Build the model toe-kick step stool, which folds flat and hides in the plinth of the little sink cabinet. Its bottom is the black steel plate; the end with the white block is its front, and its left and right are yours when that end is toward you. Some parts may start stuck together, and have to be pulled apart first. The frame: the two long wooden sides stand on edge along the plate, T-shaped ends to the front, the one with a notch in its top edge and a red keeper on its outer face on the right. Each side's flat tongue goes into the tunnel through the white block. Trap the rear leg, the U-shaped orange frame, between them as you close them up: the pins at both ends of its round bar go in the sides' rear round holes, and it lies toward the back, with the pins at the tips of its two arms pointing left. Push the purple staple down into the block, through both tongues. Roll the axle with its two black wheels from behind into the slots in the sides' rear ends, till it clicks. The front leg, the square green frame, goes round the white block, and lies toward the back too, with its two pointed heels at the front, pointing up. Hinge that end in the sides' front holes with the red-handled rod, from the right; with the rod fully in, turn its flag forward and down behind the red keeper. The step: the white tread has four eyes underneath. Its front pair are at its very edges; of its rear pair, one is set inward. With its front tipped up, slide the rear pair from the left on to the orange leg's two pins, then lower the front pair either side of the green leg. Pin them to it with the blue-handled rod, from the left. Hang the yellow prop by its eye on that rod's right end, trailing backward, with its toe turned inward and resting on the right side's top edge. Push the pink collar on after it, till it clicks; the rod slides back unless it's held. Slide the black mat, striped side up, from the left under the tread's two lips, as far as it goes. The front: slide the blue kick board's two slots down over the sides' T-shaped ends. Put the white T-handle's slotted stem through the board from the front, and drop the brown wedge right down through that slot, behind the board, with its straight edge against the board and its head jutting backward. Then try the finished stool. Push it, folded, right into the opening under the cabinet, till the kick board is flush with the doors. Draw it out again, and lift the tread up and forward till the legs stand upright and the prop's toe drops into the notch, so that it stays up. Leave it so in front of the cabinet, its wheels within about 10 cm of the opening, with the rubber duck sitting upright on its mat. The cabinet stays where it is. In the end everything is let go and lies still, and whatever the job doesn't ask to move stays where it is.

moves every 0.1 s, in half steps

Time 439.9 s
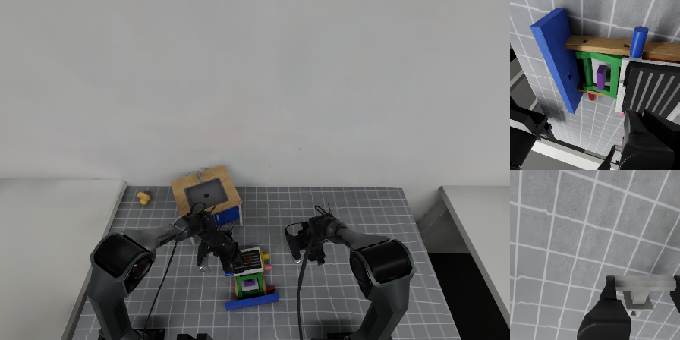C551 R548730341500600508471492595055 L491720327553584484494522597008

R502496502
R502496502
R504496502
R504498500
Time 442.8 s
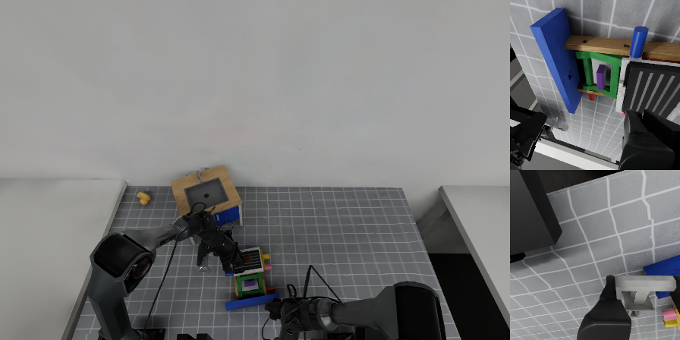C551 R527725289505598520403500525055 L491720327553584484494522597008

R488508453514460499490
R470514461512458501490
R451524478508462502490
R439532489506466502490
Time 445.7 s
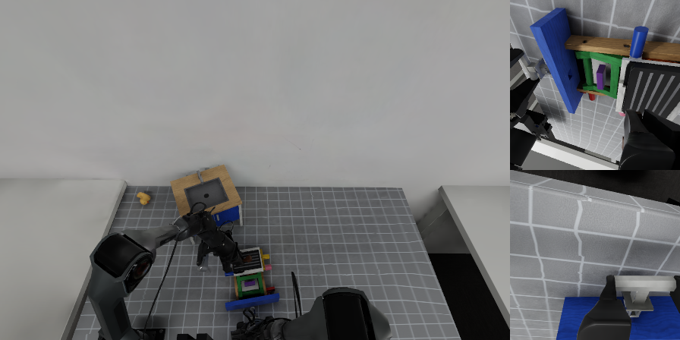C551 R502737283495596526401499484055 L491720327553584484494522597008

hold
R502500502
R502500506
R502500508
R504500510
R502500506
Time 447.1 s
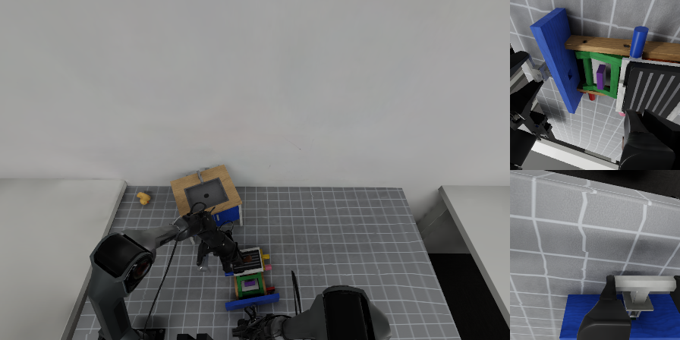C551 R503737285496596526401500485055 L491720327553584484494522597008

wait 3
R498498504
R496500508
R497500514
R495500516
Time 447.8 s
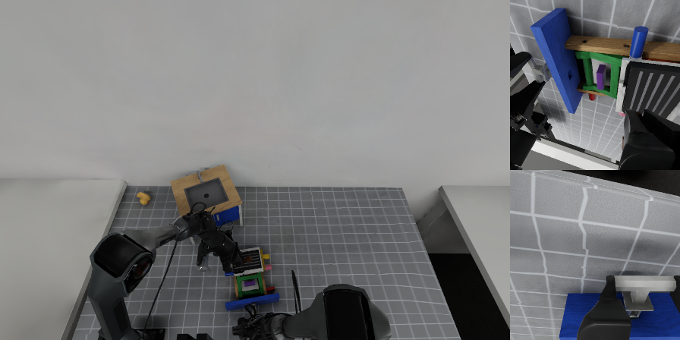C551 R503737286495597526401499484055 L491720327553583484494522597008

R493500518
R493498518
R493500522
R493500522
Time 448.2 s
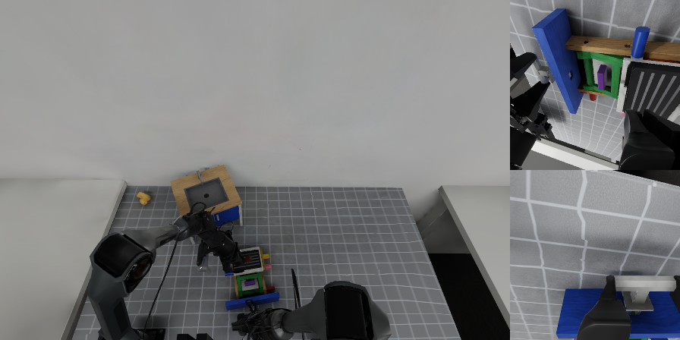C551 R503737289495597525401499484055 L491720327553583484494522597008

R493500520
R493500518
R493502518
R493502520
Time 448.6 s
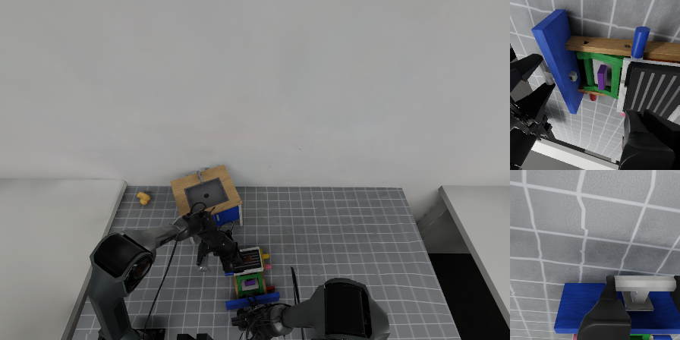C551 R502737292494597525401499484055 L491720327553583484494522597008

R493502514
R494502508
R494502502
R494502502
R494502502
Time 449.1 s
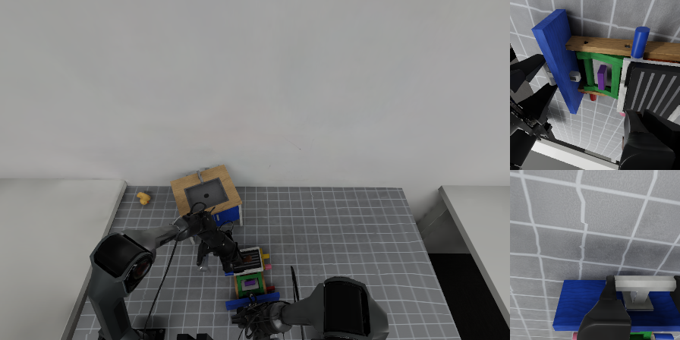C551 R502737293495597525401499484055 L491720327553583484494522597008

R494502502
R496500502
hold
hold
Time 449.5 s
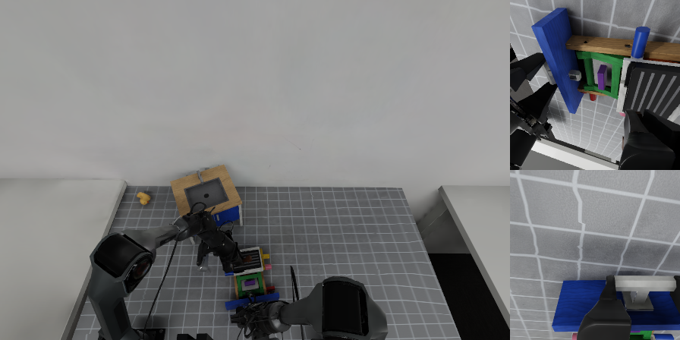C551 R502737293495597525401499484055 L491720327553583484494522597008

hold
hold
R500500500502500500517 L501500490502506496493
R500500500502500500517 L501500482502512492493
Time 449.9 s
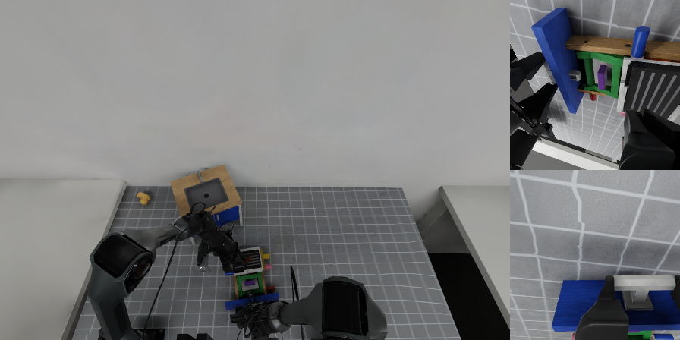C551 R501737293495597526401499484064 L491720327553583484496521598008

R500500500502500500514 L502500466501522484493
L502498452501528476493
R504502500 L503496446504530470493
R504502500 L503492450506528468493
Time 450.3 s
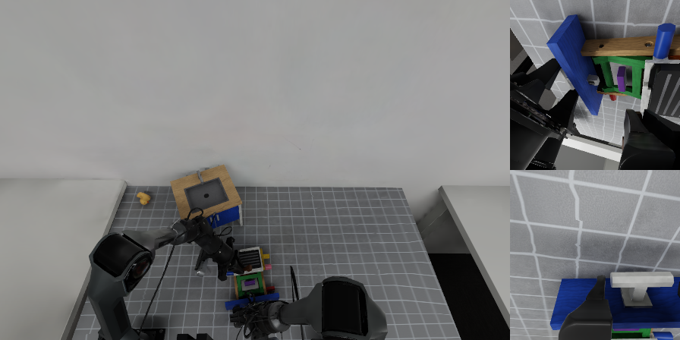C551 R501737293494596526401498485071 L492720320560576476514520597008

R504502500 L506486456510526465493
R504502498 L506480460512524465493
L506478464516522463493
L506476468520520463493
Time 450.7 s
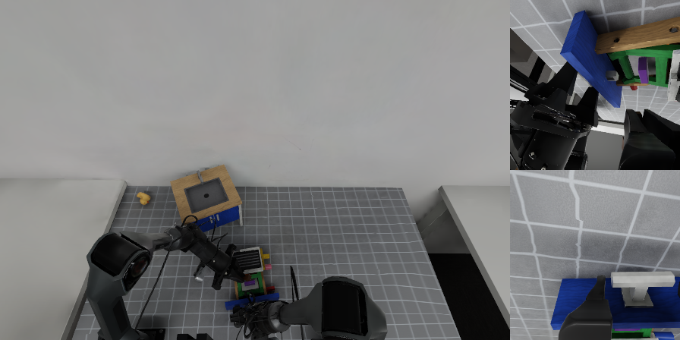C551 R501737294495596526401498485071 L493719313570565471530509595008

L507474474522516463493
L507474478524514463493
R504472502 L505478486517508473493
R506444504 L502484494511504485493
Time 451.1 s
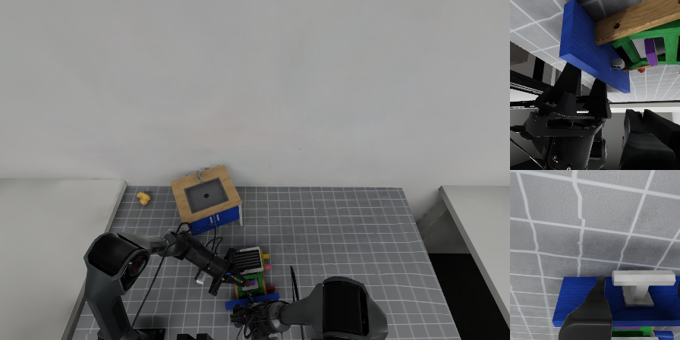C551 R502735294495596527401500484071 L494717310578556472538494592008

R512420505498504506500 L500488498504500494493
R512410507497512514500 L500490498
R508424506497512514500 L500490496
R520428507497518518500 L498490496
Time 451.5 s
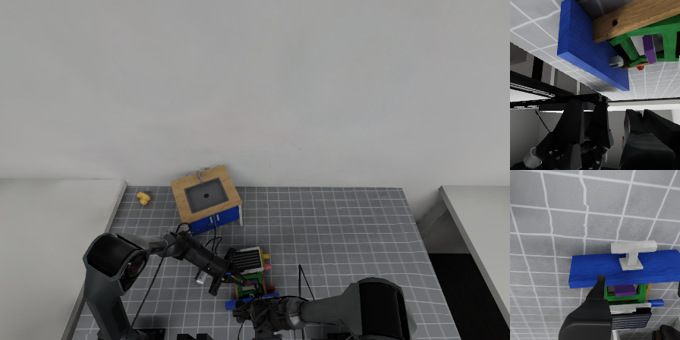C551 R503722294491596526401494489071 L494716310579555473537492592008

R530426506495524522500 L498492496
R530434504495524522500 L500496498
R522434509495526526500
R517432513494530530500
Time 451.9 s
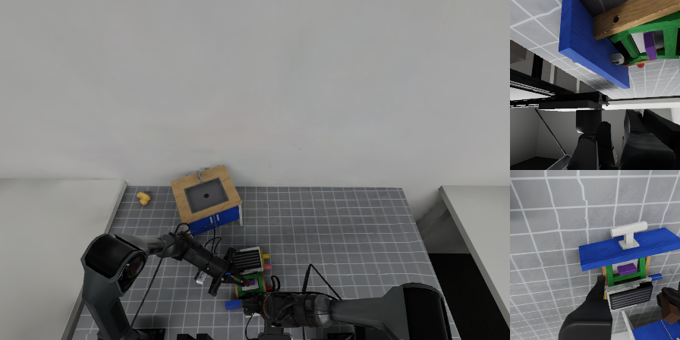C551 R508711295482595527402481501071 L493715310579555473537492593008

R499432522492532534462
R485440529492530534462
R479452525493524528477
R471456525497518526500
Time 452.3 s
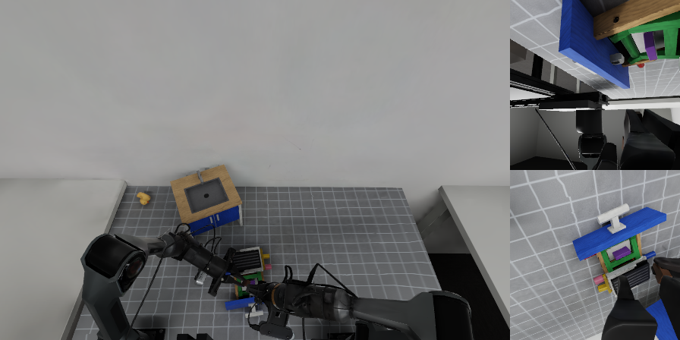C551 R508704299474593527406469517034 L493715310579555473537492593008

R467460526499514524500
R467464526501512524500
R471466521501512522500
R473468519501510520500
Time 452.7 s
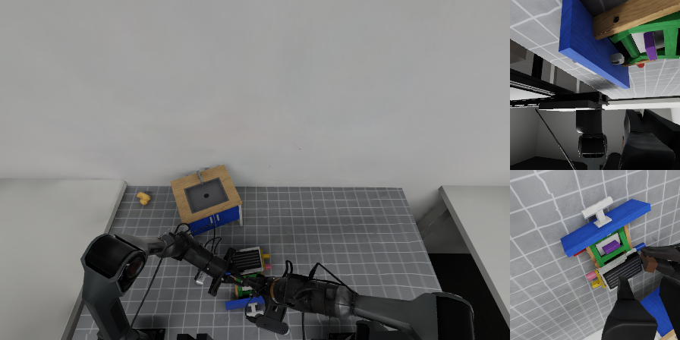C551 R506701302470591528410463522034 L493715310579555473537492593008

R475468517499510518500
R475468517499510518500
R475468517501508518500
R477472517501508516500
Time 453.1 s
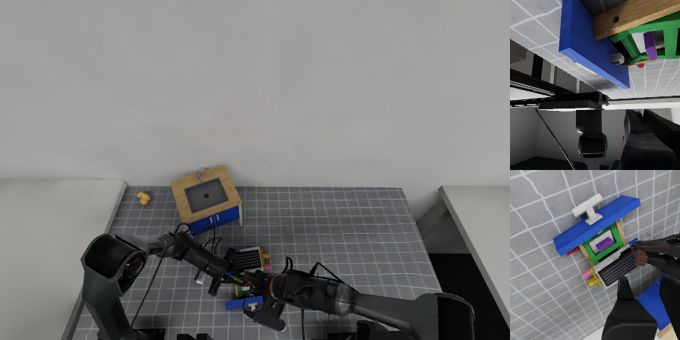C551 R504699304467590529412460525034 L493715310579555473537492593008

R481476513501506514500
R482478509501504514500
R484482507501504512500
R484482507501502512500
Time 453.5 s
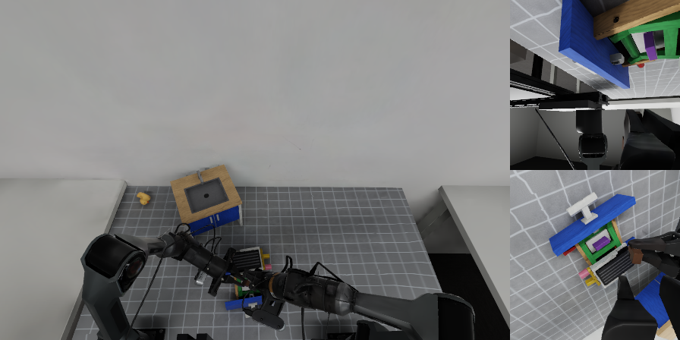C551 R503698304466589529413458526034 L493715310579555473537492593008

R486482507500502510500
R488484507502502508500
R492488504
R496494502
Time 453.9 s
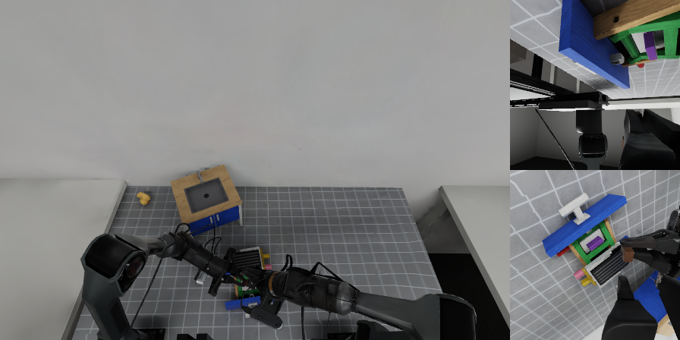C551 R502697305463588530415455528034 L493715310579555473537492593008

hold
hold
hold
R488520499
R480538495500500502500
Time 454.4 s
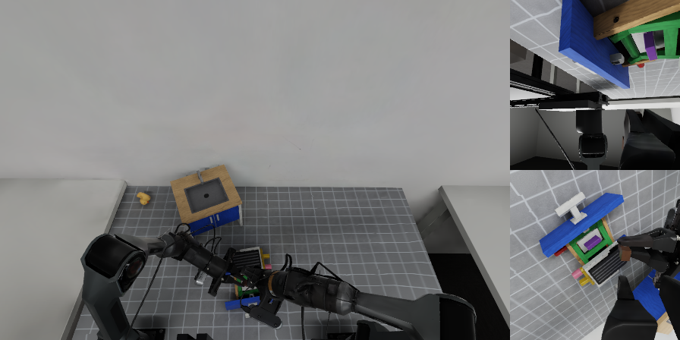C551 R500697305462587531416453528034 L493715310579555473537492593008

R478548493
R484552493
R490548497
R494542498
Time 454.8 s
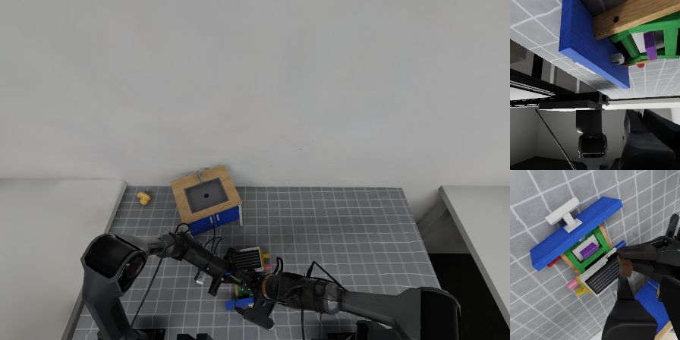C551 R497703306460586531417452528034 L493715310579555473537492593008

R496538498
R498532498
R500528498
R502530500
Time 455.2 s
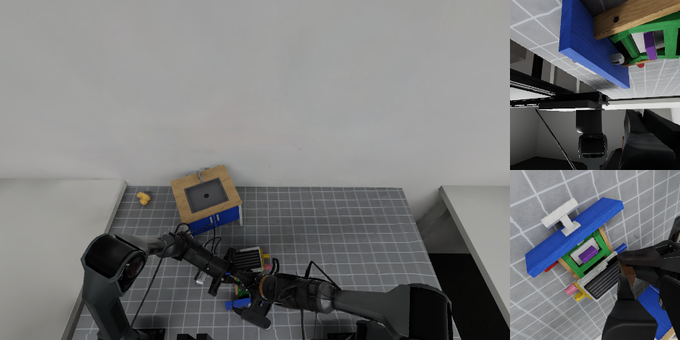C551 R495705306460586531417451528034 L493715310579555473537492593008

R502530500
R502532500
R504526500
R506522498
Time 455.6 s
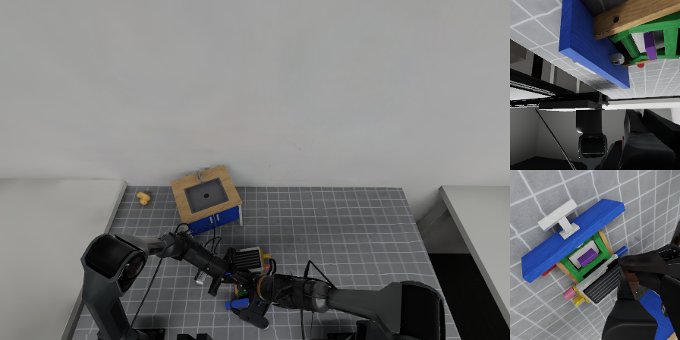C551 R494708307460586531417451527034 L493715310579555473537492593008

R510518496
R510516496
R510516496
R510516498
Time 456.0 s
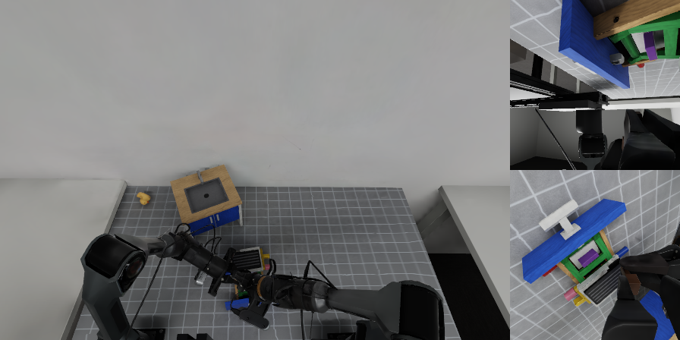C551 R494708306460586531417452528034 L493715310579555473537492593008

R508514498
R506508498
R502504500
R500502500500498500466
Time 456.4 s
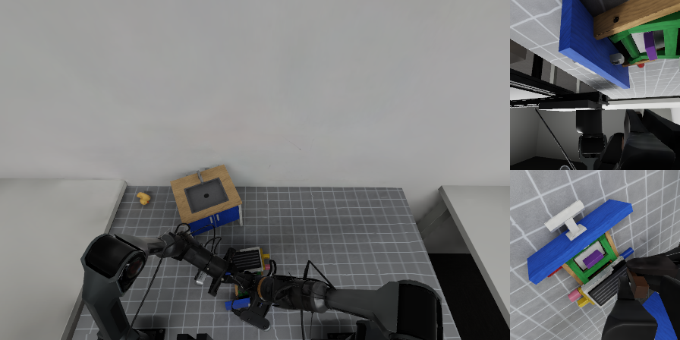C551 R495710306462587530416453528026 L493715310579555473537492593008

R500500500500498500466
R500500500500500500481
R500500500500500502489
R500500500500500502489
